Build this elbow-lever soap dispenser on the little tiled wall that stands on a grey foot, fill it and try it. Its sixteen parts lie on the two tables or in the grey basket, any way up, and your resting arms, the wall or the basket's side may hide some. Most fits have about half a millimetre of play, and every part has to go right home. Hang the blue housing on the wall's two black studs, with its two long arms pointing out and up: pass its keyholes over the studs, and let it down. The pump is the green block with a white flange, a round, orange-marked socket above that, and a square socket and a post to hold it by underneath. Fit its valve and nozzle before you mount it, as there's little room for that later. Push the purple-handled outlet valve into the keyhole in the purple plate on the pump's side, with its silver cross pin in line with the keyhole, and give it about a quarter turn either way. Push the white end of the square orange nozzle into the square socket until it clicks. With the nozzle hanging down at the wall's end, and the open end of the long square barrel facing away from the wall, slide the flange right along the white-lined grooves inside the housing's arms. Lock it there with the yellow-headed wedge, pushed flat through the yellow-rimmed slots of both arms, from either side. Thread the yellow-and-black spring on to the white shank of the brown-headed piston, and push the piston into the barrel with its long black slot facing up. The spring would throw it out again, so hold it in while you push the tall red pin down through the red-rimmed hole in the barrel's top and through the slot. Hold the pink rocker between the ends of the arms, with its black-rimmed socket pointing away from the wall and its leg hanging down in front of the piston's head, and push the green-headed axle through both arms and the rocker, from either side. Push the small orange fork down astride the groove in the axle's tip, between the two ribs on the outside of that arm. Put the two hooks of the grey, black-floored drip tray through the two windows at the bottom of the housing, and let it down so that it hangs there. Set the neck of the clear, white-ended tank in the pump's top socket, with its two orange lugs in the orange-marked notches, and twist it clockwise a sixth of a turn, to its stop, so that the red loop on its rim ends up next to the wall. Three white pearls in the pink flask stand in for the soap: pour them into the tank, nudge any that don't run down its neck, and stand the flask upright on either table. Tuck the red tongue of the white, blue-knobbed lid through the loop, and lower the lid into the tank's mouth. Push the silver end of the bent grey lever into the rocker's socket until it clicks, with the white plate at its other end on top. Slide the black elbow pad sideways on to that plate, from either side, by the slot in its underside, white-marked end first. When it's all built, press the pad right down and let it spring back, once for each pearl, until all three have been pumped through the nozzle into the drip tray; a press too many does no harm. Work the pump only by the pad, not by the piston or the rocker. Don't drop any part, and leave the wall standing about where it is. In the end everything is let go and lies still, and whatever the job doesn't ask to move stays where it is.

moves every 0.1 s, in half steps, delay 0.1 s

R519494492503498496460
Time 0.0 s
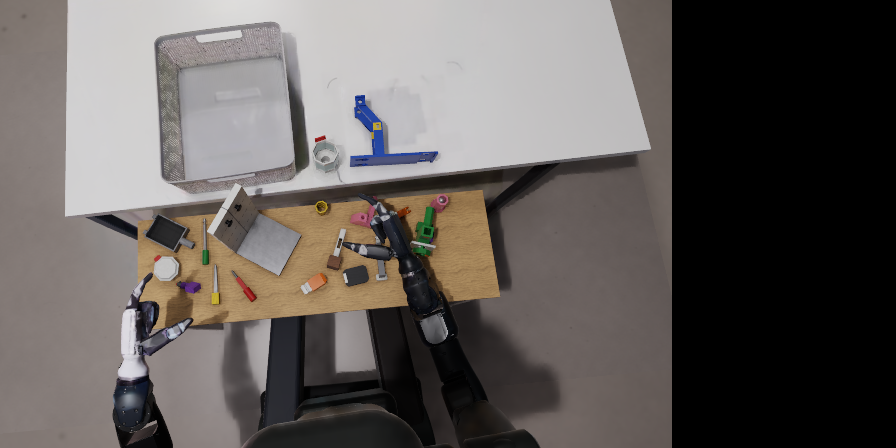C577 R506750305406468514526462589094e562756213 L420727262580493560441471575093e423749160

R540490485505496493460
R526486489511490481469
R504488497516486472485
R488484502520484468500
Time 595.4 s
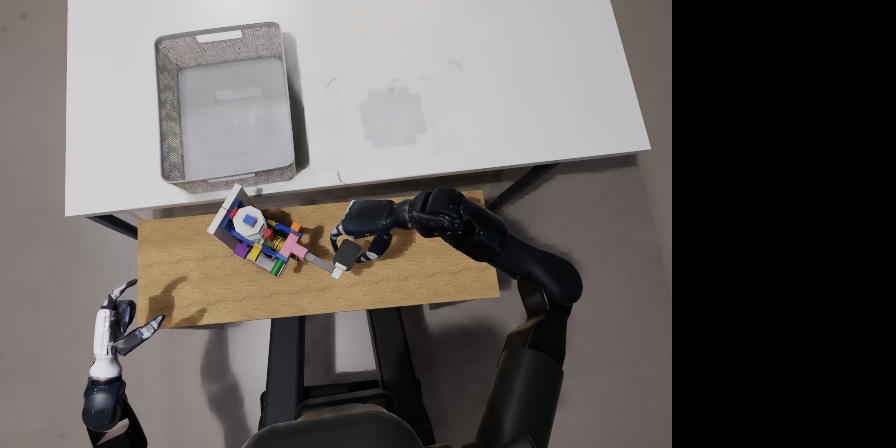C577 R502731283459553426411494545039e589711267 L411722261583492555446467577068e414746162

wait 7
R499500496500504500508
R499500492500508500500
R499500490500510500500
R501500490500512500500
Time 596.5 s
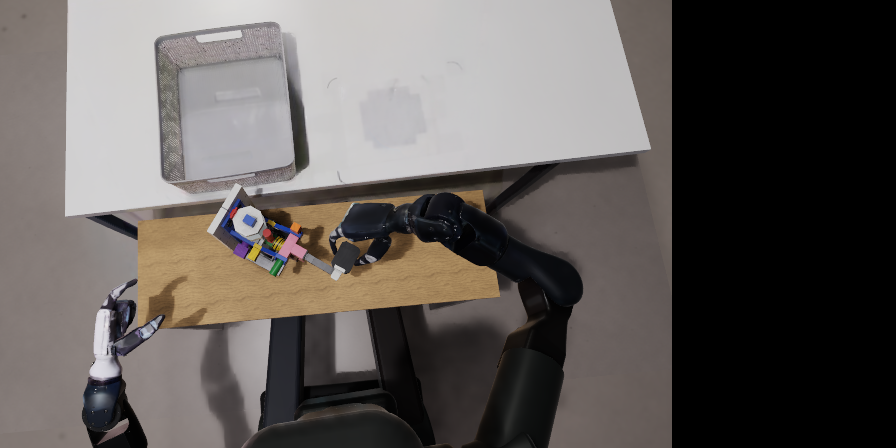C577 R501731282457553427412495548039e590711266 L411722261583492555446467577068e414746162

R499500490500506500500
R498502488
R495500489
R493498489
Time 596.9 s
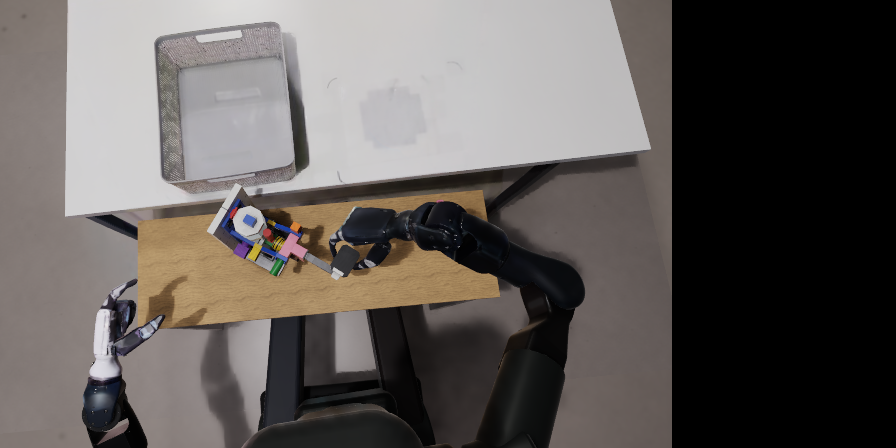C577 R501731280453553429415494552039e590712265 L411722261583492555446467577068e414746162

R492498487
R492500487
R495500491
R499500496
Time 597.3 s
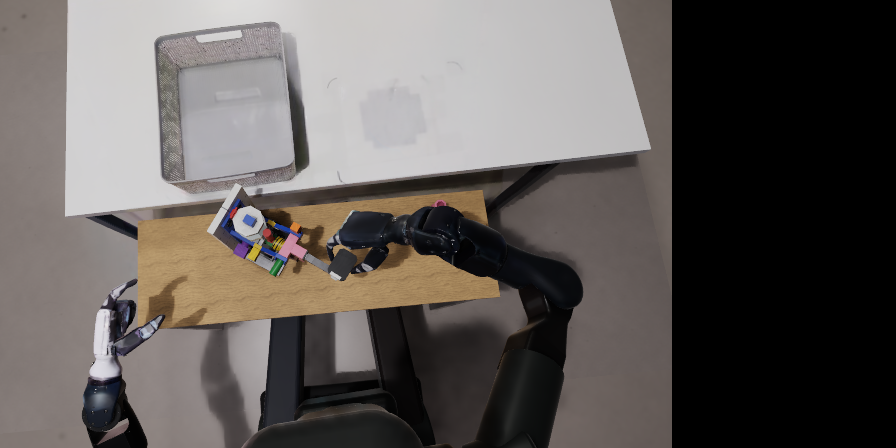C577 R500731279454553429415494552039e590712265 L411722261583492555446467577068e414746162

hold
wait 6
R497500496
R493500489
R492500487
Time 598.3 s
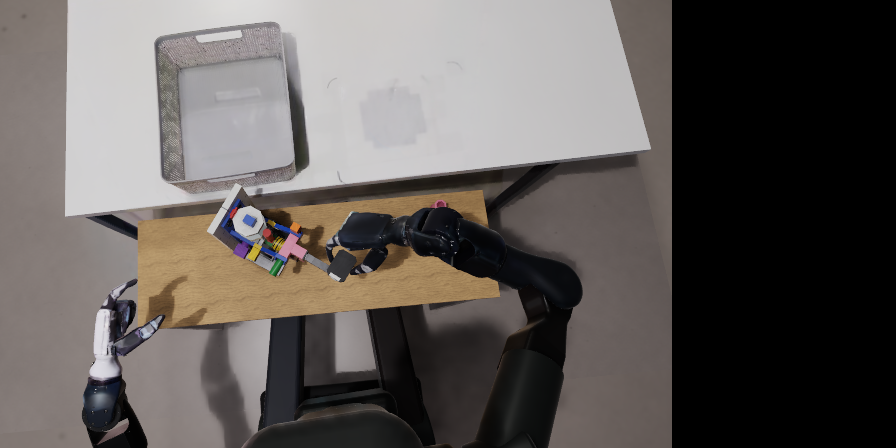C577 R499731278454553429415494552039e590713265 L411722261583492555446467577068e414746162

R492500487
R492500487500500502500
R490500485
R492502485
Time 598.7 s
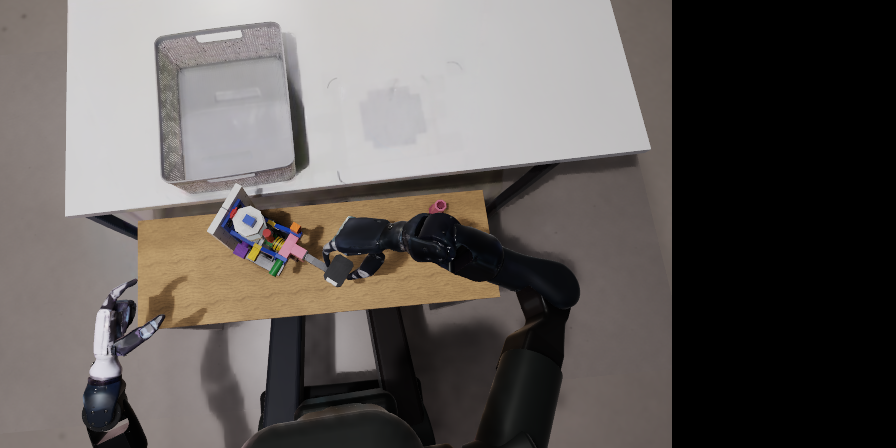C577 R498731275453553429415494552039e589713265 L411722261583492555446467577068e414746162

R492500485
R495500491
R497500494
R497502496
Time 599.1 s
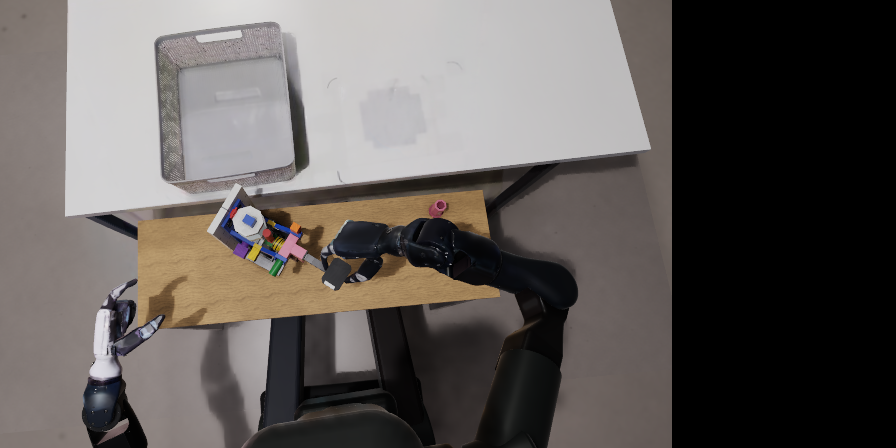C577 R497731274453553430415494553039e589714265 L411722261583492555446467577068e414746162

R497502496
R497500496
R497500496
R497500496
R497500496
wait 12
R501502504
R505502509500496500500
R507502511500494500500
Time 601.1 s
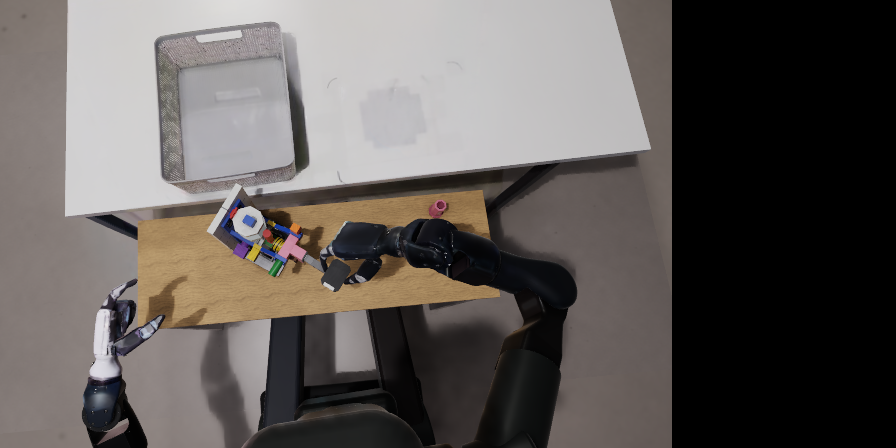C577 R497731274454553429414494551039e588714265 L411722261583492555446467577068e414746162

R508504513500494500500
R507502511
R505502509
R505500507
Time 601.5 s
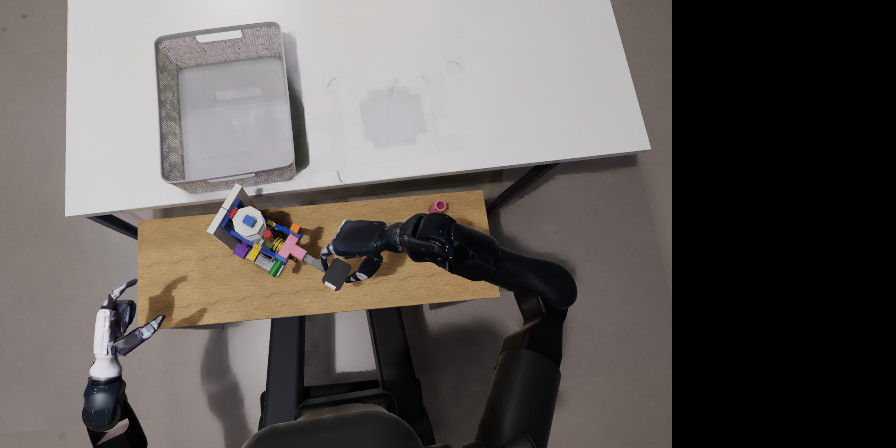C577 R497731274456552427412493548039e588714265 L411722261583492555446467577068e414746162

R505500507
R505500507
R505500507
R503500506
R503500504
R503500504
R503500504
hold
R502500502500500500514
R500500502500500500514
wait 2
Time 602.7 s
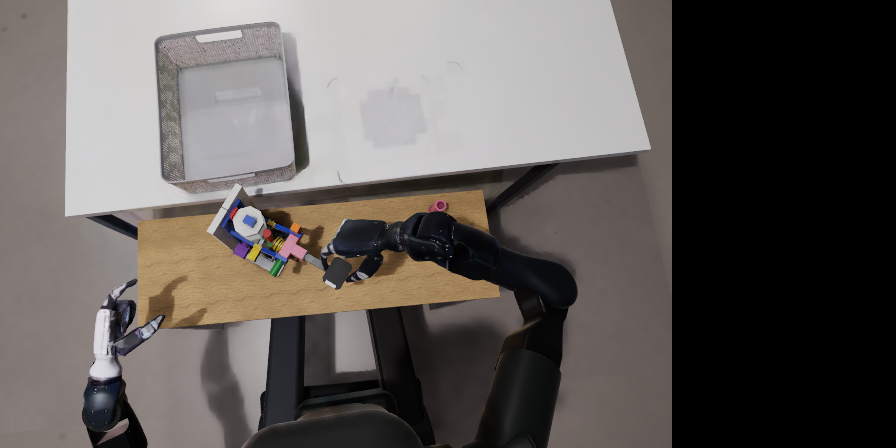C577 R497731275456552427412493548041e588714265 L411722261583492555446467577069e414746162

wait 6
R500500500500500500513
R500500500500500500513
R500500498500500500508
R500500498
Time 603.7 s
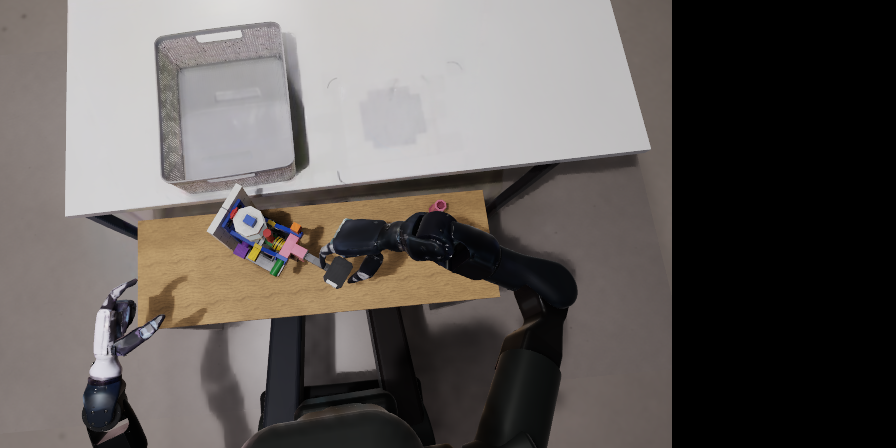C577 R497731275456553427412493548051e588714265 L411722261583492555446467577069e414746162

R500500500
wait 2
R503488504
R509478509
R513460520
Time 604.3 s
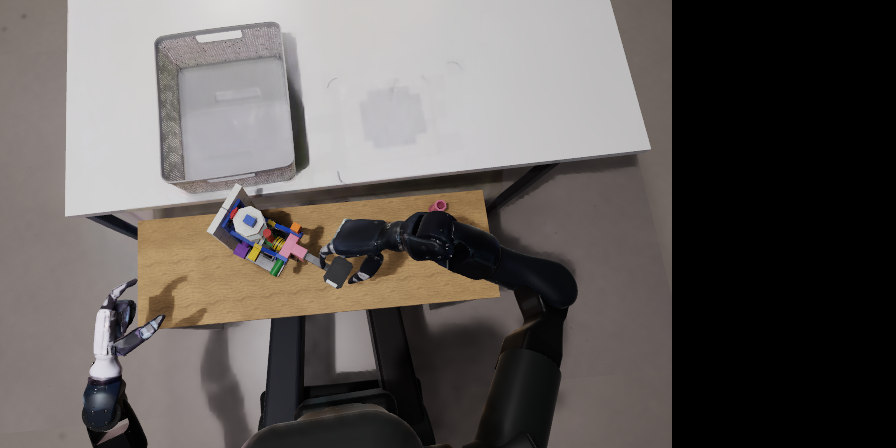C577 R498730275457552427412493547051e589712266 L411722261583492555446467577069e414746162

R519450527
R513466522
R507488511
hold
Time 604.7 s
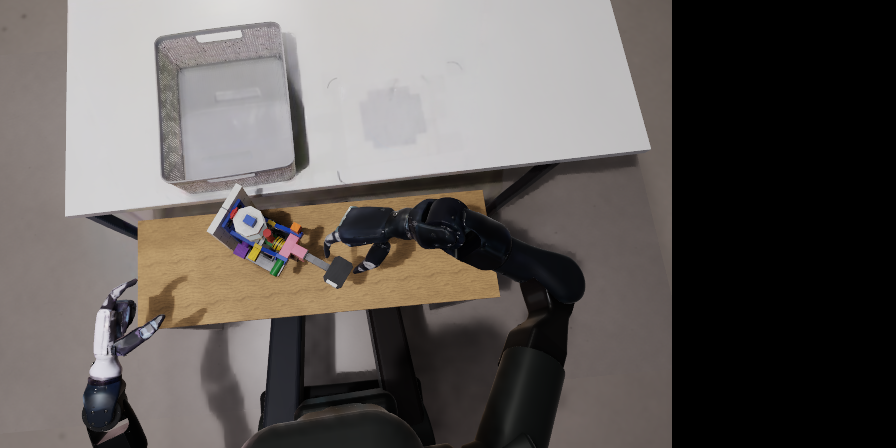C577 R500723279456553427413493548051e589709268 L411722261583492555446467577069e414746162

hold
hold
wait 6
R507478509500500498460
R511454520501498496460
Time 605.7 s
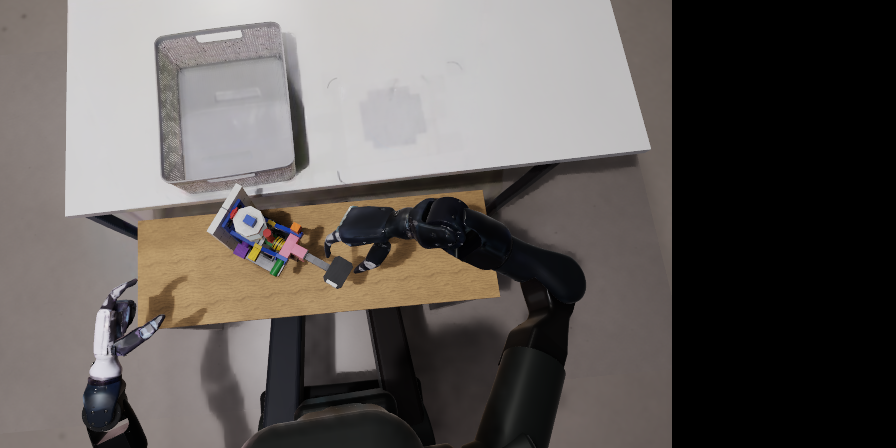C577 R500723278457552427412494547042e589707268 L411722261583492555446467577069e414746162

R499464510504488486471
R481488491505478478488
R472500480505474476500e454436544
R470500480507474477500e452430542
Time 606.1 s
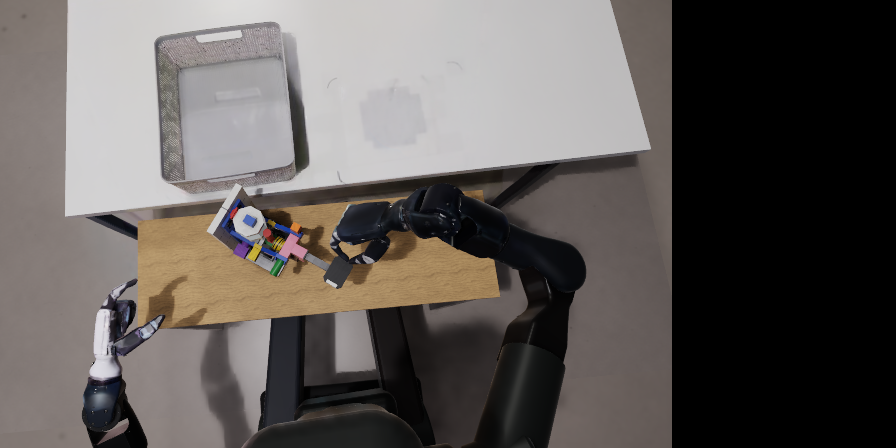C577 R501723276475556421407510536000e585699274 L411722261583492555446467577069e414746162

R479492493511478477500
R484492496511482479500
R487500494508486485500
R488504498505494495500e486458512
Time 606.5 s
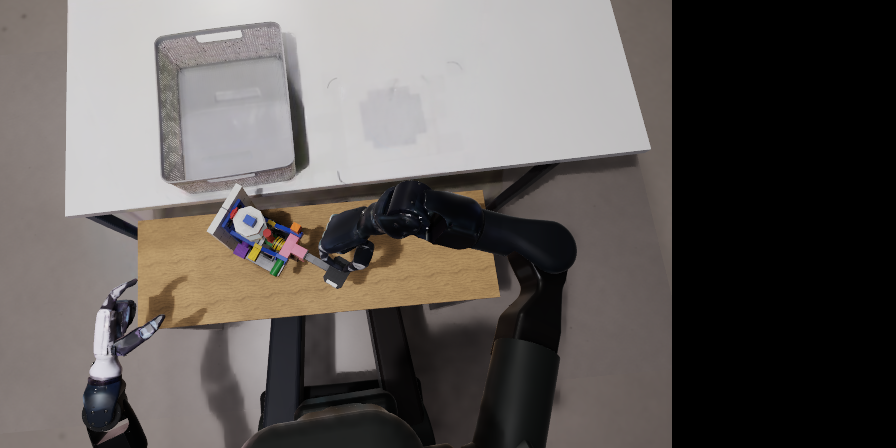C577 R499724274494562421406522525000e578690279 L411722261583492555446467577069e414746162

R490506501e499462506
R495498509506500503500
R497500510
R497512504
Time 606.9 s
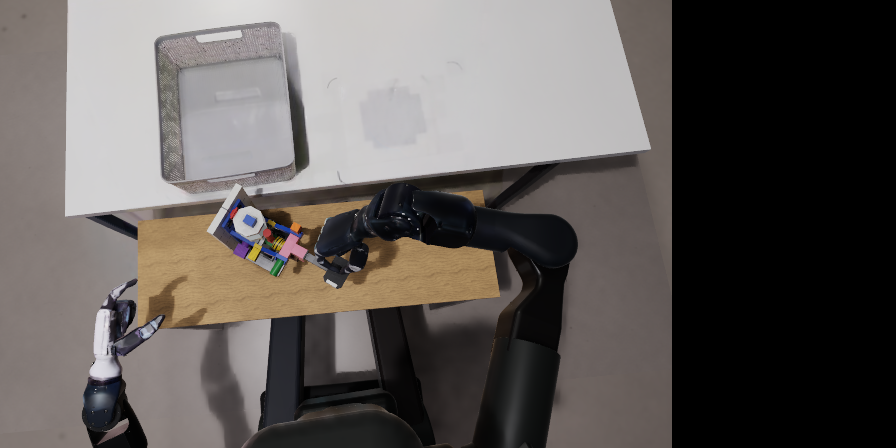C577 R498726274495562422406523524000e577686280 L411722261583492555446467577069e414746162

R497510504e502486502
R498506502e502486502
R497492506
R495490505
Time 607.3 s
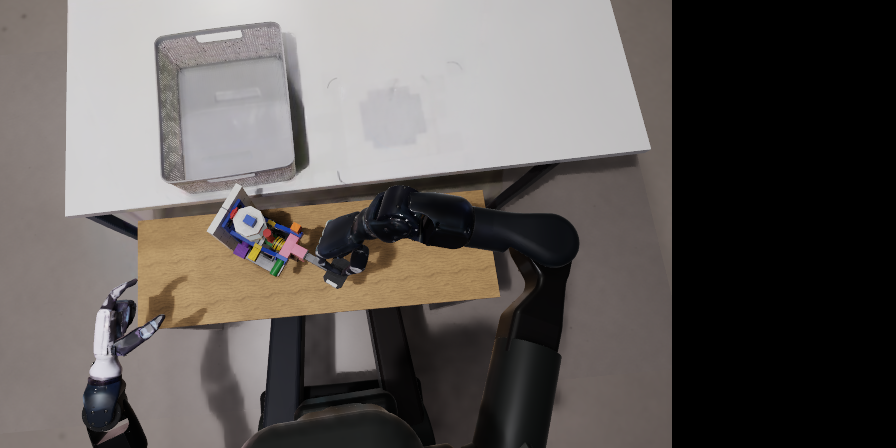C577 R499727274495562422406523524000e577686280 L411722261583492555446467577069e414746162

R497498504
R496498501
hold
hold
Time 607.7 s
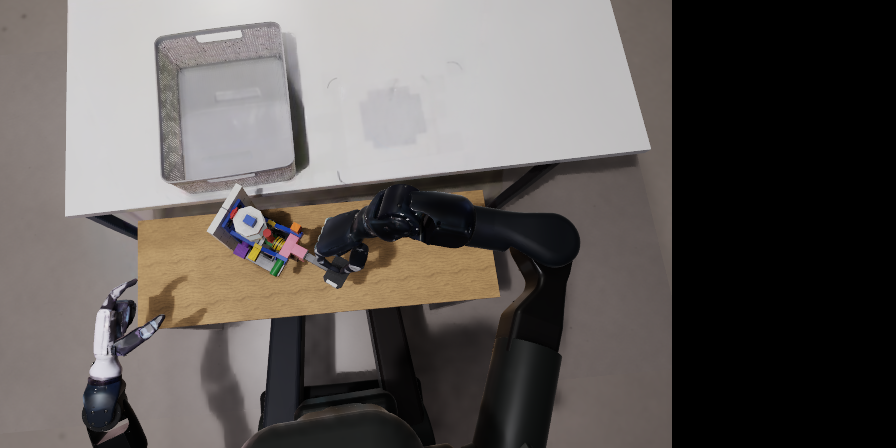C577 R498727274495563422406522524000e578686280 L411722261583492555446467577069e414746162

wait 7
R500518502
R502538500
R505546495
R505544491
R505540493
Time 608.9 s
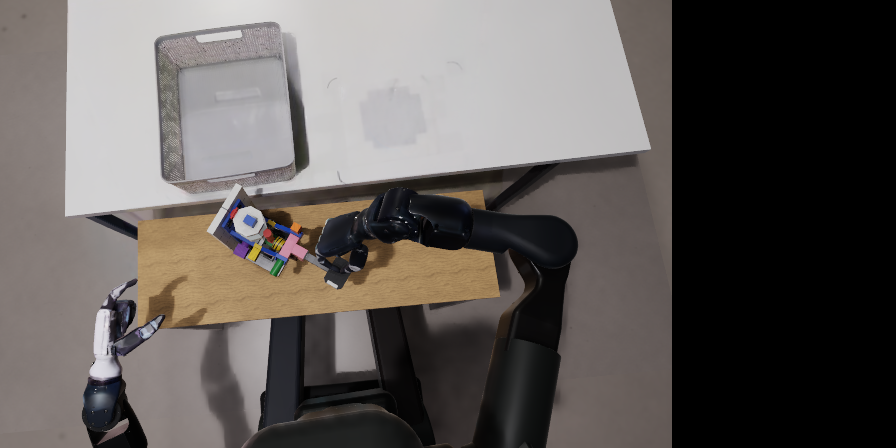C577 R499733275494564423406522525000e578688280 L411722261583492555446467577069e414746162

R503538492
R503536494
R501530494
R501522494
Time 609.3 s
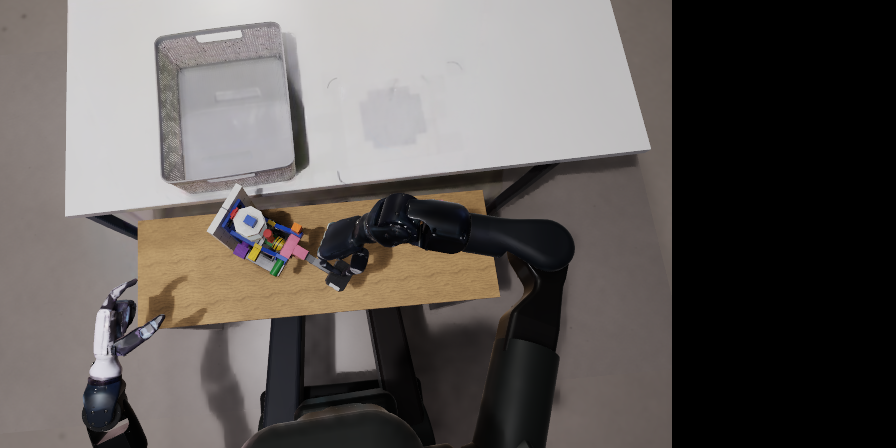C577 R499738274494563423406522525000e578692279 L411722261583492555446467577069e414746162

R499516496
R499514496
R499512496
R499502496
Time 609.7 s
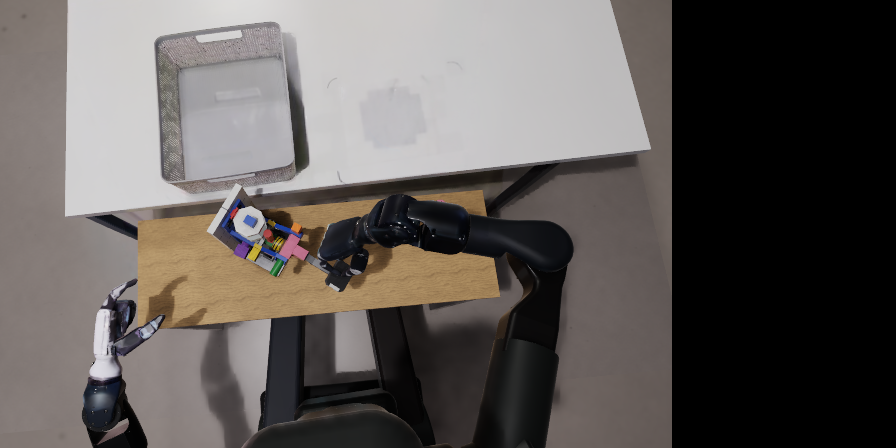C577 R499739274494563423406522525000e578692279 L411722261583492555446467577069e414746162

R501490496
R497468496
R494448499
R491448505e490454511
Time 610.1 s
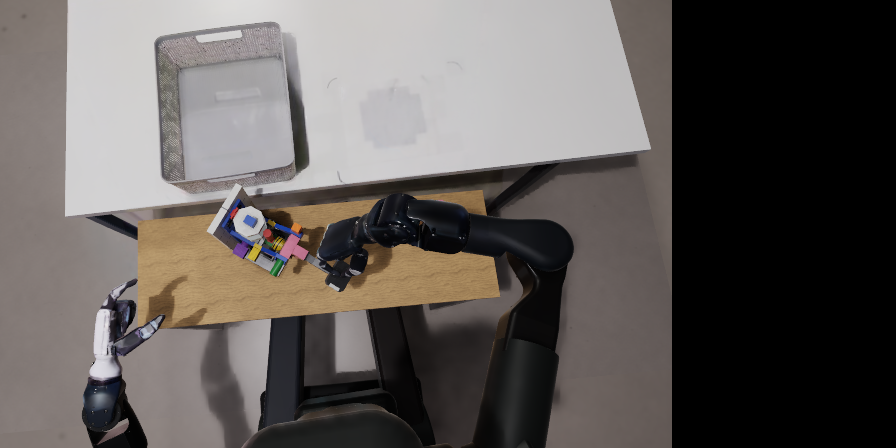C577 R498736274494562422406522525000e578691279 L411722261583492555446467577069e414746162

R491458507e490458511
R494470511
R499480510
R501492504
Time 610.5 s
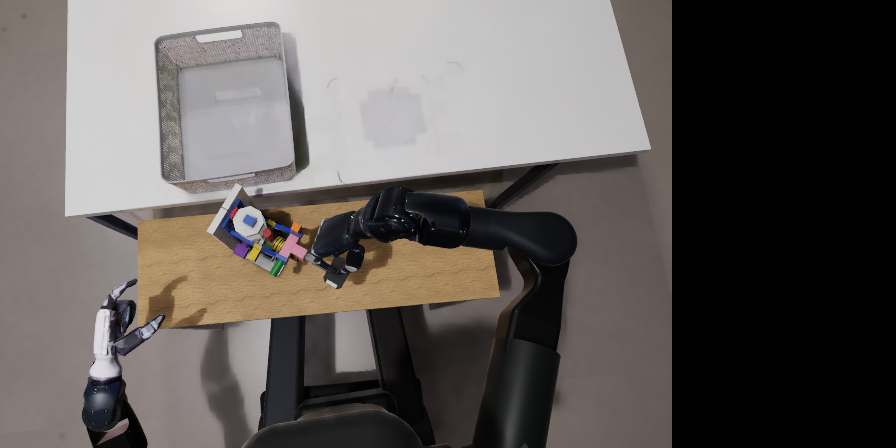C577 R497729274494563422406522525000e576685281 L411722261583492555446467577069e414746162

R502496502
hold
hold
hold
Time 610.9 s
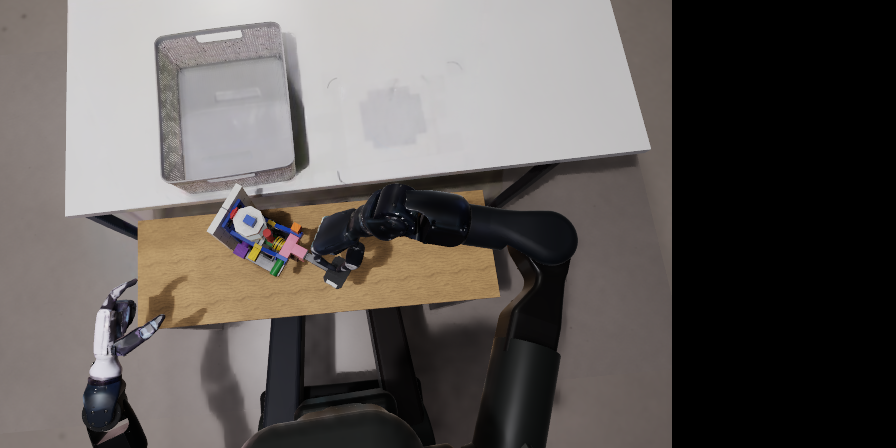C577 R497728275494563422406522525000e576684281 L411722261583492555446467577069e414746162

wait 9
R504516497
R511532493
R511540493
R509542493
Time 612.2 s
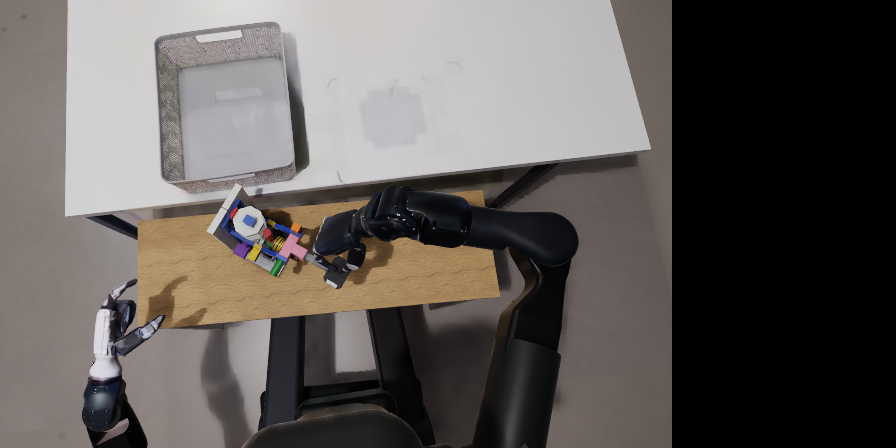C577 R498731275495563423406522525000e577686280 L411722261583492555446467577069e414746162

R505528495
R503524494
R503524496
R503526496
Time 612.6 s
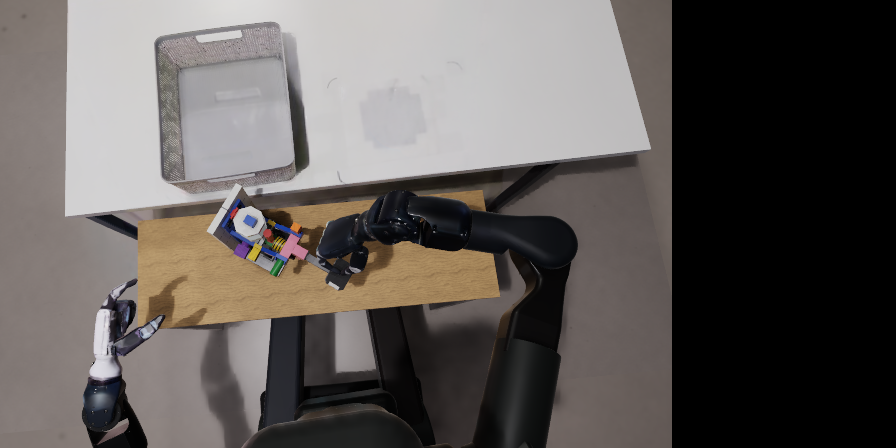C577 R499735274494563422406522525000e578688280 L411722261583492555446467577069e414746162

R501520496
R501522496
R501524496
R501524496
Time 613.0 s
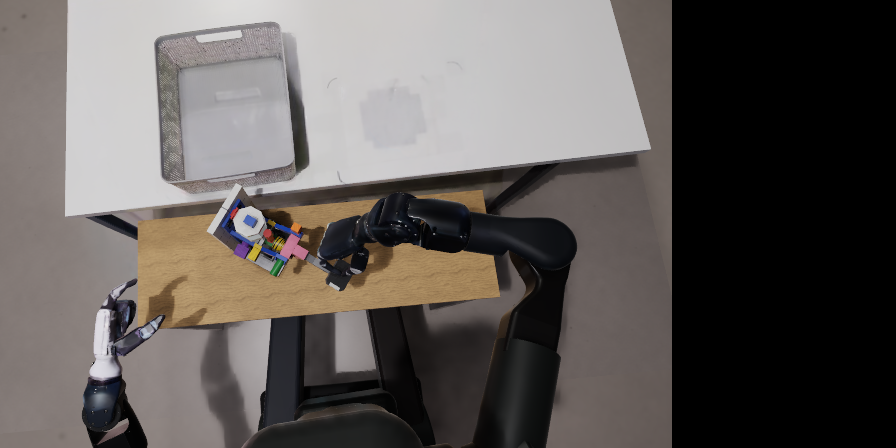C577 R499738274494563423406522525000e578690279 L411722261583492555446467577069e414746162

R499518496
R499516496
R499514496
R499512496
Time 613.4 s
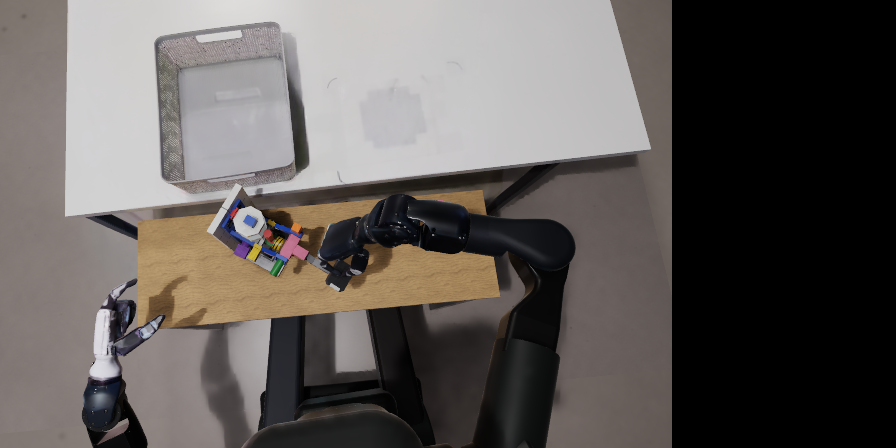C577 R499739274494563422406522525000e579691279 L411722261583492555446467577069e414746162

R498512498e496498501
R498512498
R498510498
R498510498
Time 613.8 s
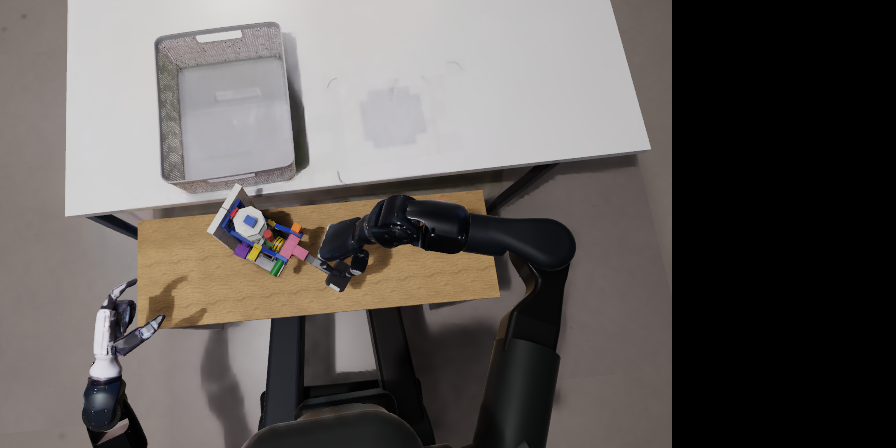C577 R499739274495563423405521524000e578690279 L411722261583492555446467577069e414746162

R498510498
R498510498
R498510498
R500510498
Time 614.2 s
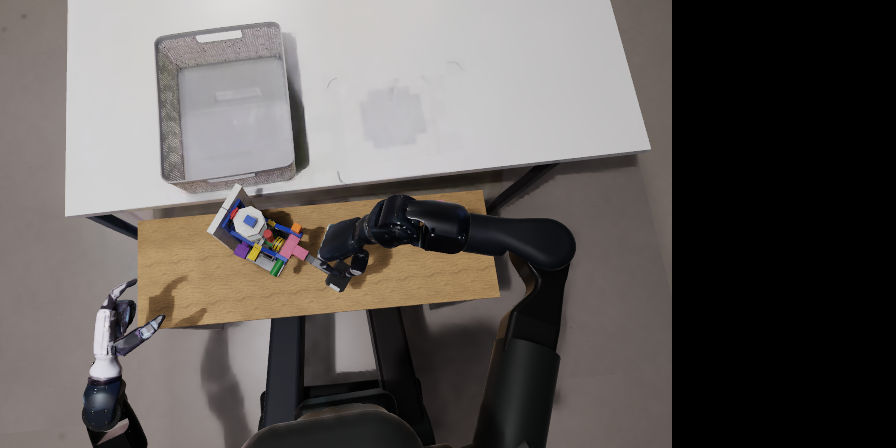C577 R499739274494563423405521524000e578690279 L411722261583492555446467577069e414746162

R498510498
R498510498
R500510498
R500510498
R498510498
R498510498
R500510498
R500510498
R498510498
R498500498
R498488498
R496466499
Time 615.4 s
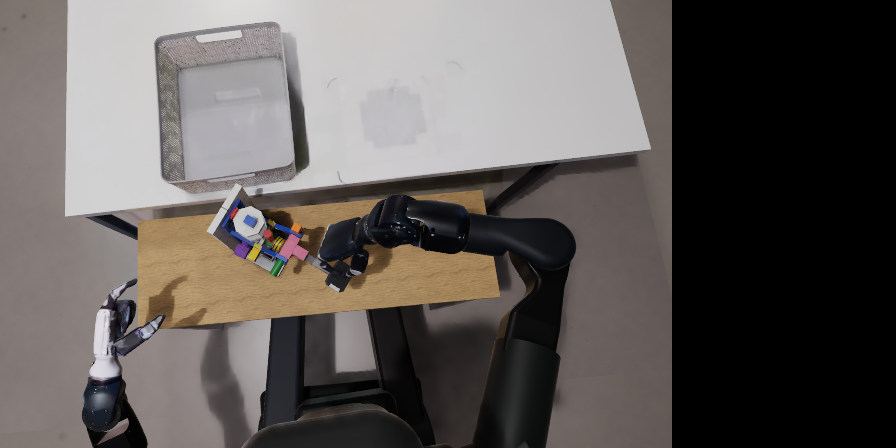C577 R499739274494563422406522525000e578689279 L411722261583492555446467577069e414746162

R494446503
R489444507
R489454509
R495470507
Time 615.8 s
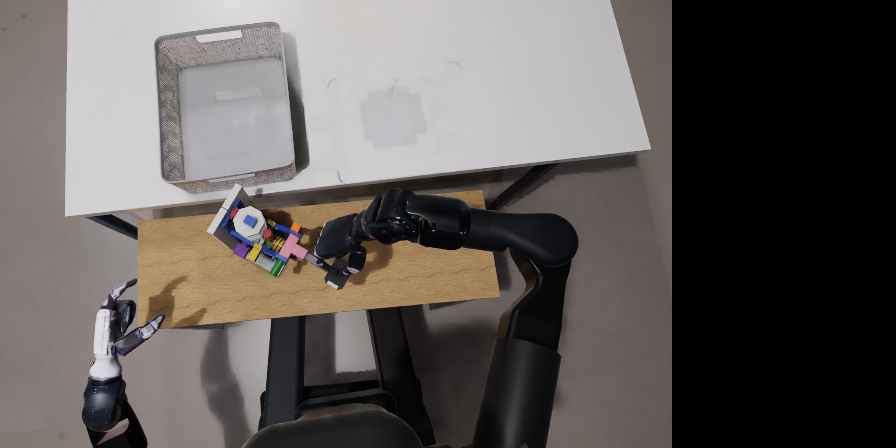C577 R497730274494562422406522524000e577685280 L411722261583492555446467577069e414746162

R497480508
R504504503
R508524499
R511534495
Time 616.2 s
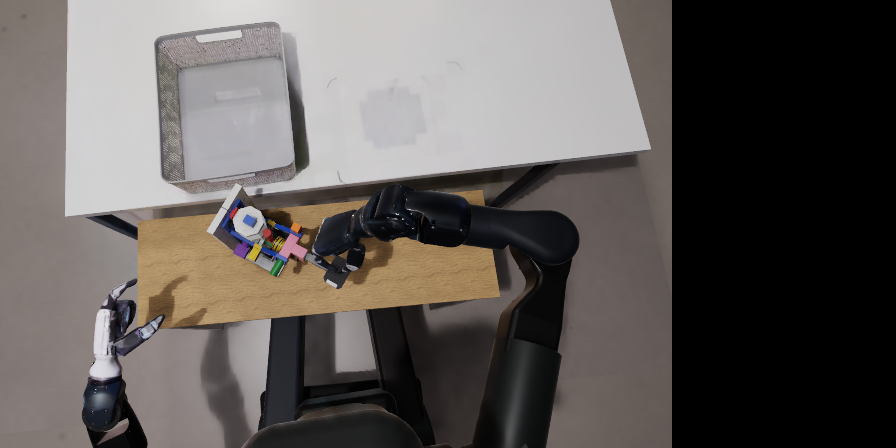C577 R497730275495563423406522525000e577684280 L411722261583492555446467577069e414746162

R511540493
R507538495
R505536495e503512496
R503530494e500508498
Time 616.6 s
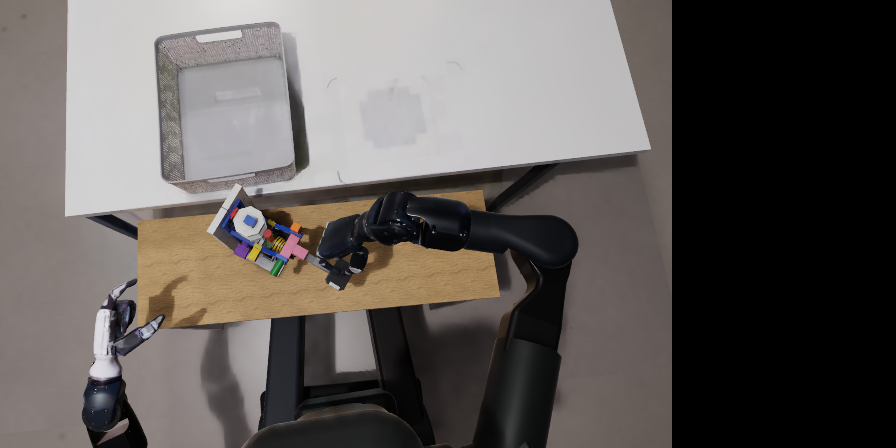C577 R499736274495563423406522525000e578687280 L411722261583492555446467577069e414746162

R500522498
R500514500
R500514500
R498512500
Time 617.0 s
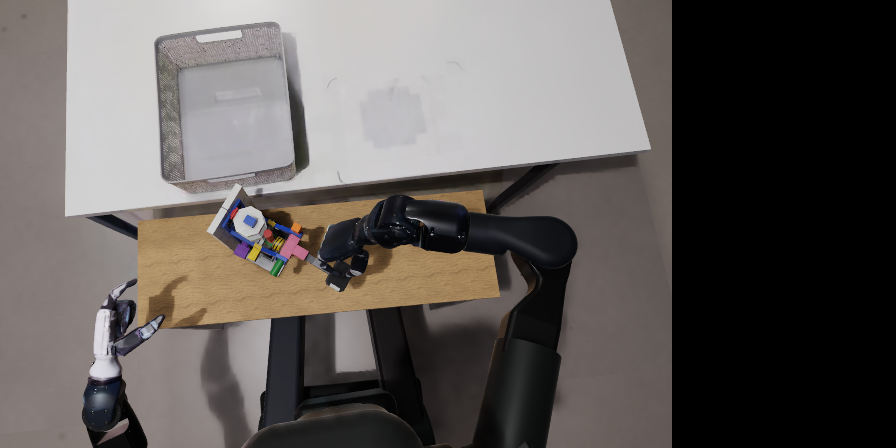C577 R499739274495563422405522524000e578688279 L411722261583492555446467577069e414746162

R498510500
R498500500
R498490498
R496466501
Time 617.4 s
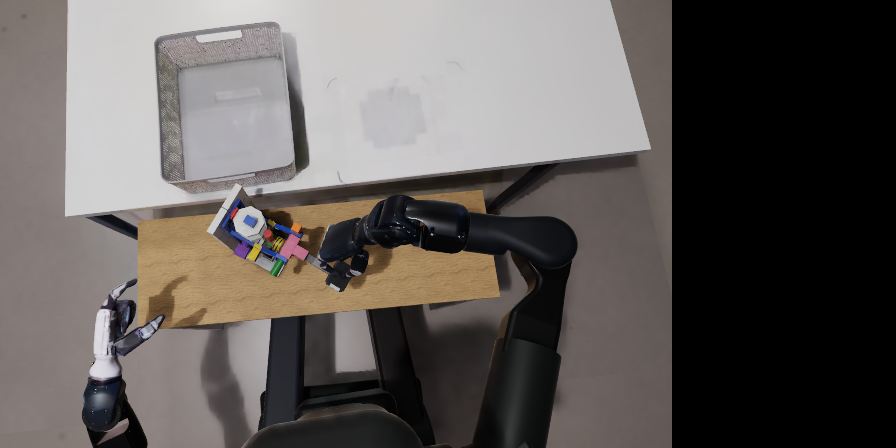C577 R499739274495563422405522524000e578688280 L411722261583492555446467577069e414746162

R494444503
R489444507
R489454509
R495470509
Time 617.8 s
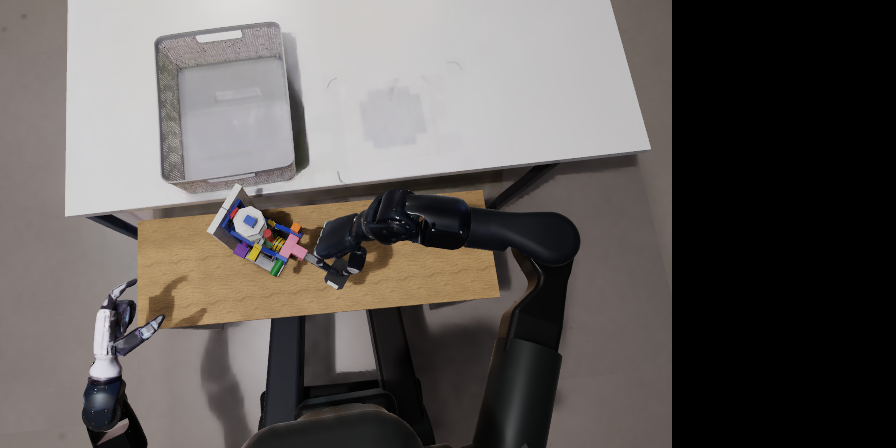C577 R497731274494562422406522525000e577684280 L411722261583492555446467577069e414746162

R497480510
R499490506
R500492502
R500496500e500488502
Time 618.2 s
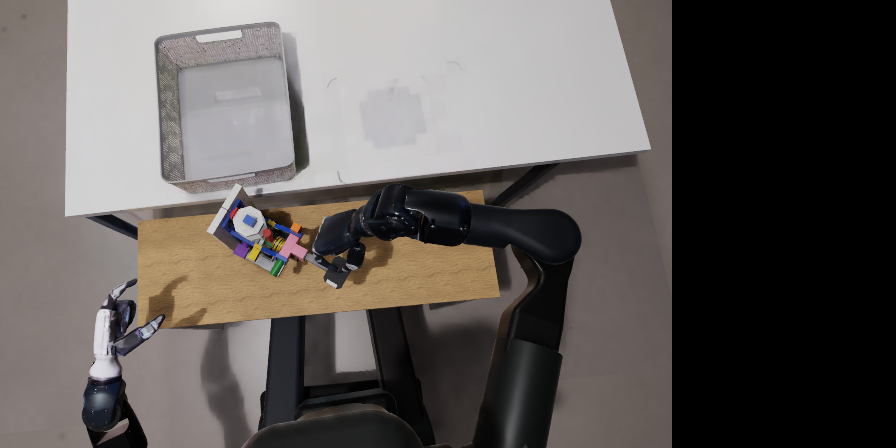C577 R497729275495563422406523525000e576681281 L411722261583492555446467577069e414746162

R500496500
R497492504
R497492504
hold
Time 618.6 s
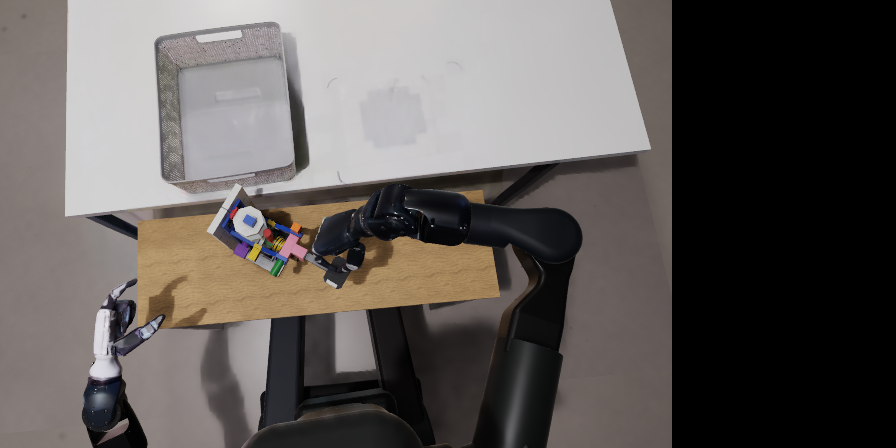C577 R497728275495563422406523524000e576681281 L411722261583492555446467577069e414746162

hold
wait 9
R504516497
R509532493
R511540491
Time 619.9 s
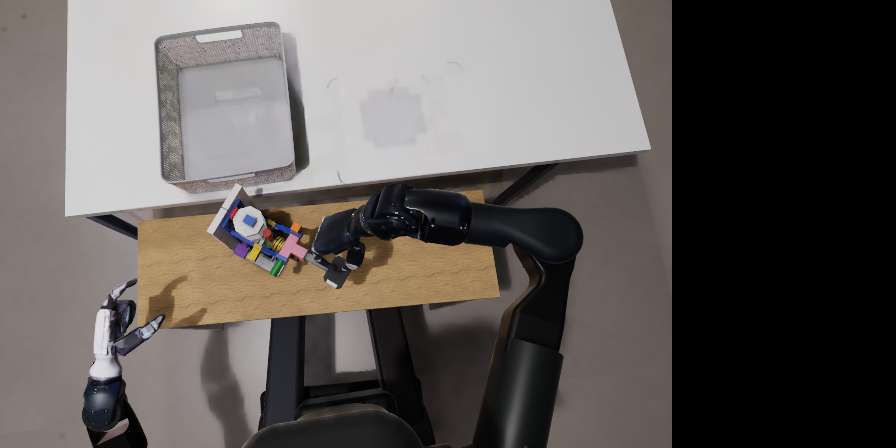C577 R497730275494563423406522525000e577681281 L411722261583492555446467577069e414746162

R511542491
R507540493
R505540493
R503534494
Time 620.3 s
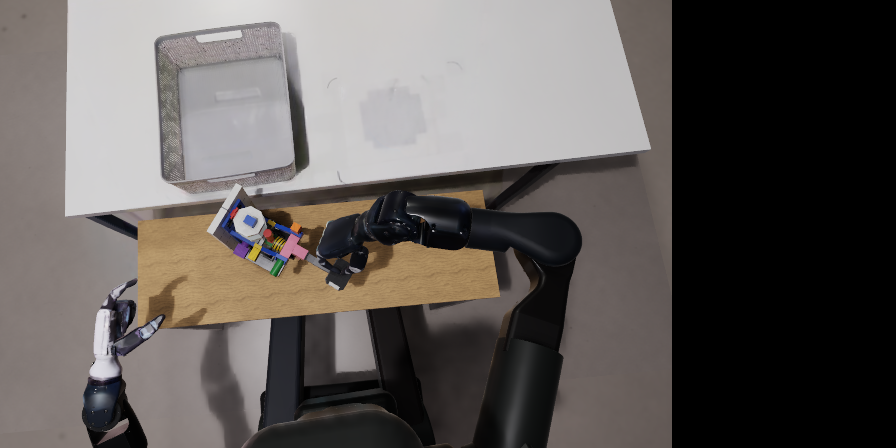C577 R499736275494563423406522525000e578685280 L411722261583492555446467577069e414746162

R501530494
R501524494
R501518494
R501514496
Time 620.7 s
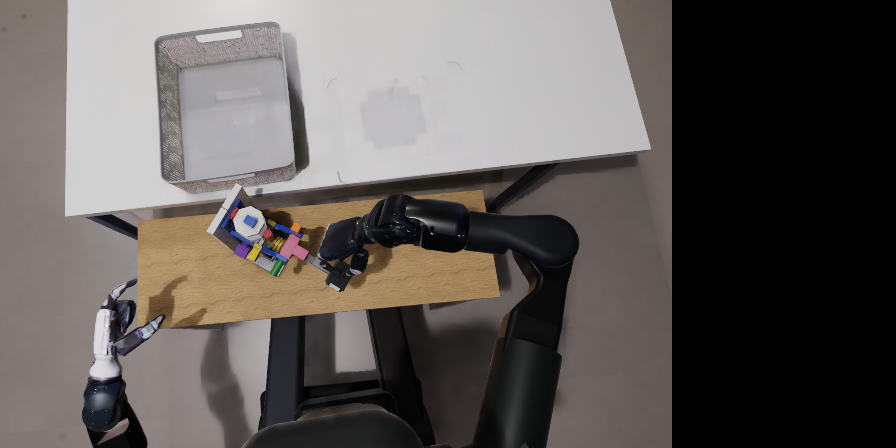C577 R499739274494563423406522525000e578687280 L411722261583492555446467577069e414746162

R501514496
R501502496
R501490494
R497468496
R494448501
R491448507
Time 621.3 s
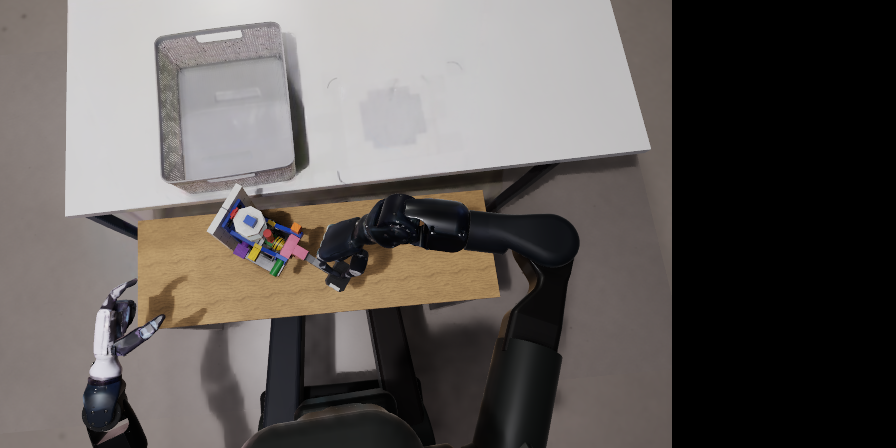C577 R498736273494562422406522525000e578686280 L411722261583492555446467577069e414746162

R491458509
R495474507
R499484508e494476503
R499494506e496482501
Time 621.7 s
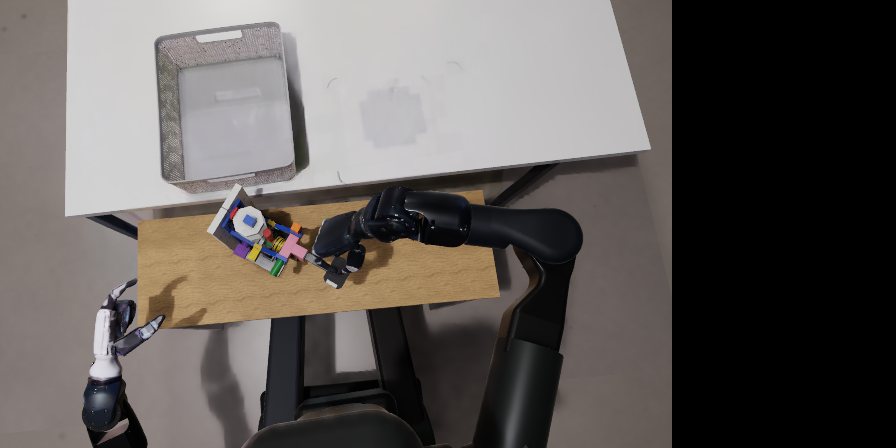C577 R497729274495562422406523524000e577680281 L411722261583492555446467577069e414746162

R499494506
R498496502
hold
hold
